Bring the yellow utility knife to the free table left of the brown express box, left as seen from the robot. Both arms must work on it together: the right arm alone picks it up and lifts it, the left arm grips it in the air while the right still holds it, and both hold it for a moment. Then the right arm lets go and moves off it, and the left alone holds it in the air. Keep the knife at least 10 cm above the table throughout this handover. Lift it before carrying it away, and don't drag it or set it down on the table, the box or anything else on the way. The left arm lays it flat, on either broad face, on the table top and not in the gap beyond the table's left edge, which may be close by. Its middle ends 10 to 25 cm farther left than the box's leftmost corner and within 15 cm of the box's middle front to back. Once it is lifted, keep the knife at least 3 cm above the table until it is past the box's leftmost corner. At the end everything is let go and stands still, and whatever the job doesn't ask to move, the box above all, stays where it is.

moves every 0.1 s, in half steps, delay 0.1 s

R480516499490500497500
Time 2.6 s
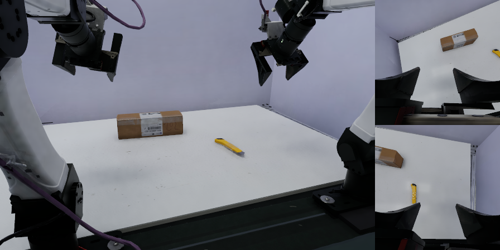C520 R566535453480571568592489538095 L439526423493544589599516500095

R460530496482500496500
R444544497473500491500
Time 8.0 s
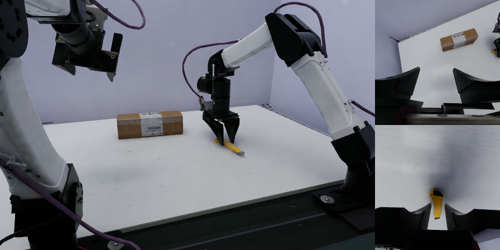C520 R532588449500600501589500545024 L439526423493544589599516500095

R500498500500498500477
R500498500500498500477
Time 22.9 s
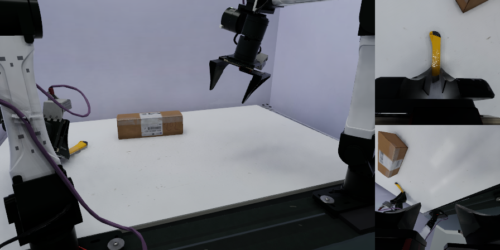C520 R527541423477596514583527450092 L410586426522558579596500473023

hold
hold
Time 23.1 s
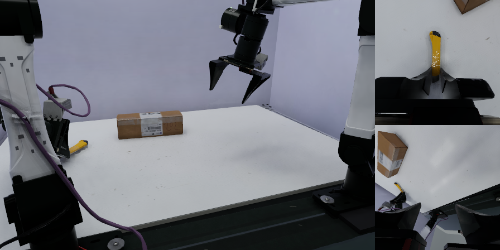C520 R527541423477596514583526450092 L410585426522557579596501473023

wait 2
L501502498498500499532
L501502498498500499533
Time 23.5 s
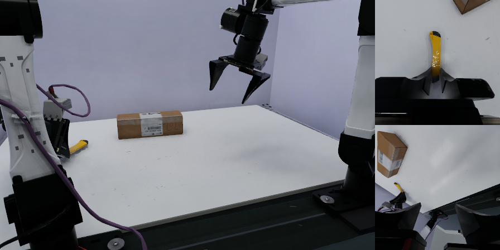C520 R527541423477596514583526450092 L410585426522557579596500473024

L501500498498500499530
hold
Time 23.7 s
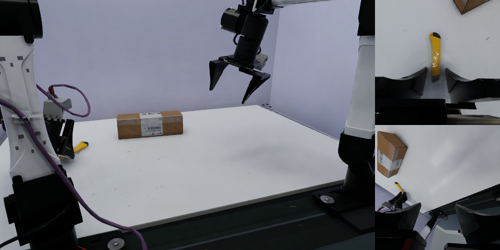C520 R527541423477596514583526450092 L410585426522557579596500473055

hold
hold
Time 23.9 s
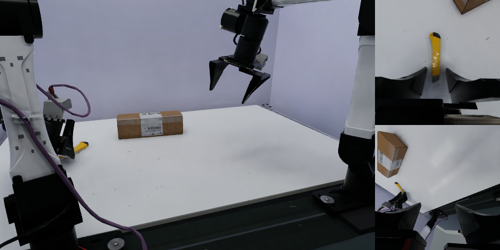C520 R527541423477596514583526450092 L410585426522557579596501473055

hold
L501478498
L499456497
L497414492500498500521
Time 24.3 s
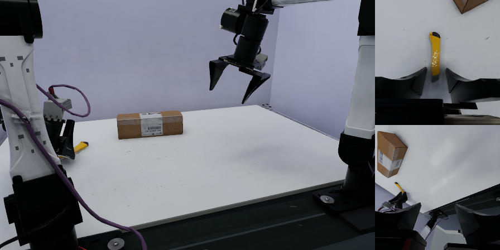C520 R527541423477596514583526450092 L411586425523559577596498473055

L490370493504498502521
L485352486506498505534
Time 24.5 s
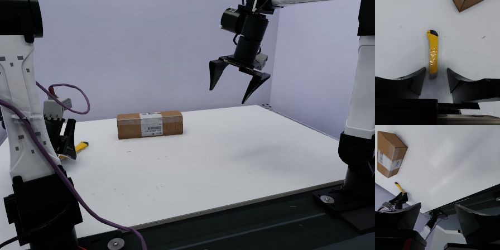C520 R527541423477596514583526450092 L411581424523560577596497473075

L482362473506500505520
L490414471502500501514
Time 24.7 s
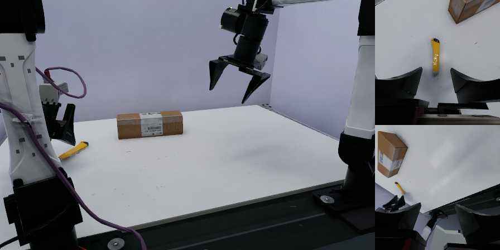C520 R527541423477596514583527450092 L409568425521557580596502473094

L500460473
L505484485
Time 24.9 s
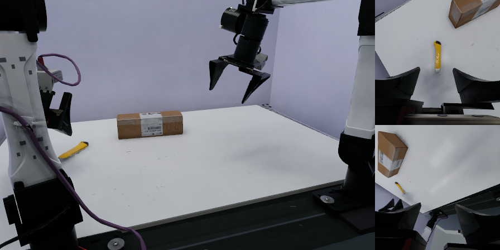C520 R527541423477596514583527450092 L408565422521557579596501474094

L503484495
L500480500
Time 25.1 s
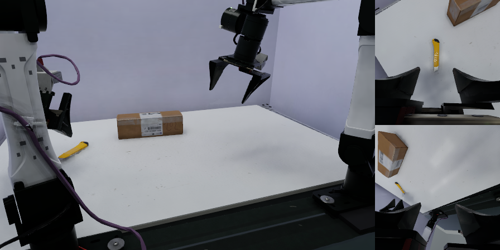C520 R527541423477596514583527450092 L409566421522559578596499473094

L496478503
L496476504
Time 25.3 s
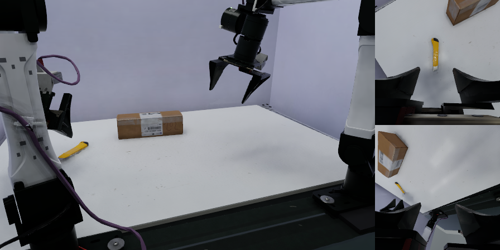C520 R527541423477596514583527450092 L410566421523559577596498473094

L496476504
L496480504
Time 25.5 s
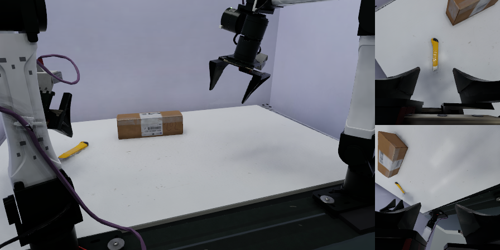C520 R527541423477596514583527450092 L409565421523558578596499473094

L496488503
L497496501
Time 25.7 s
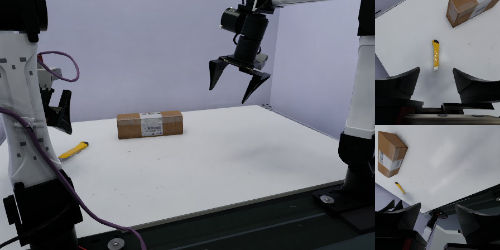C520 R527541423477596514583527450092 L409563421522557579596500473094

hold
hold
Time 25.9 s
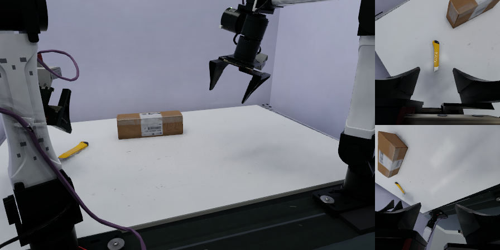C520 R527541423477596514583527450092 L409563421522557579596500473094

hold
hold
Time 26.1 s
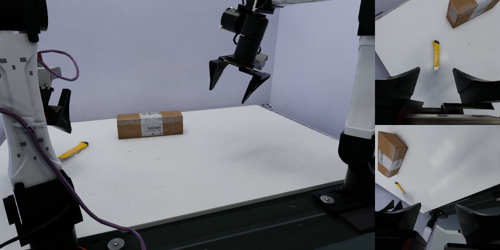C520 R527541423477596514583527450092 L409563421522557579596500473094

hold
hold
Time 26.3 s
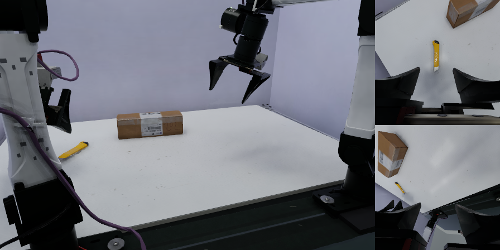C520 R527541423477596514583527450092 L409563421522557579596500473094

hold
hold
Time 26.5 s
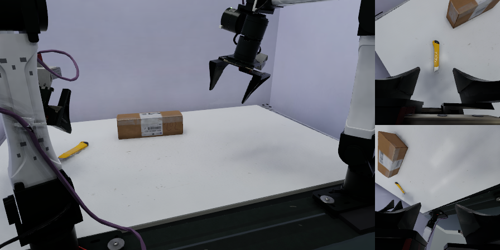C520 R527541423477596514583527450092 L409563421522557579596500473094

hold
hold
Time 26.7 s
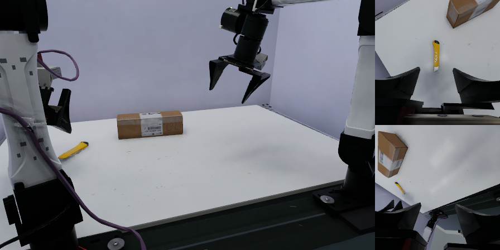C520 R527541423477596514583527450092 L409563421522557579596500473094

hold
hold
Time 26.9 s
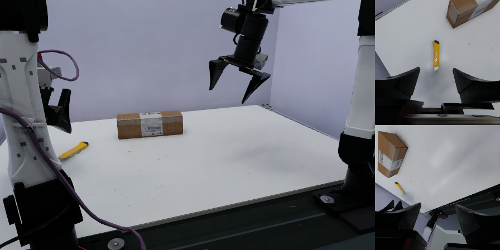C520 R527541423477596514583527450092 L409563421522557579596500473094

done
